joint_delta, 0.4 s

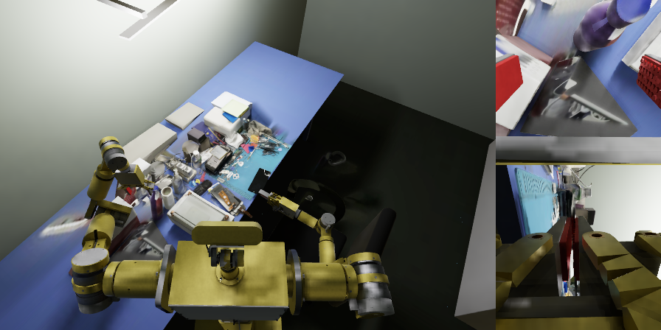R joints -92 104 -82 87 80 -65 -8, 519 -119 51, 54 84 1, 0 -1 100, 3. L joints -139 -71 115 -116 -60 143 -58, 411 431 227, 1 0 -100, 1 -100 0, 83. Camera -185 -44 1312, 57 0 -82, 1 -100 1

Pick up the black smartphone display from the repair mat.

R492489482510510514504497
